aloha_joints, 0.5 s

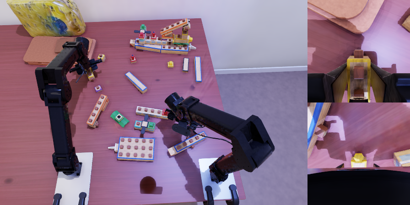R joints 38 89 51 -45 14 -117, 239 -168 27, 24 -12 -96, 42 91 -1, 61. L joints 1 138 113 -53 -5 -23, 514 343 20, 23 12 -97, 44 -90 0, 31. Camera -110 -43 851, 47 2 -88, 4 -100 0
[0.024, 2.408, 1.978, -0.918, -0.091, -0.404, 0.35, 0.668, 1.553, 0.883, -0.790, 0.240, -2.043, 0.69]

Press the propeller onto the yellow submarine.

[0.024, 2.408, 1.978, -0.918, -0.091, -0.404, 0.00, 0.653, 1.578, 0.857, -0.734, 0.239, -2.059, 0.69]
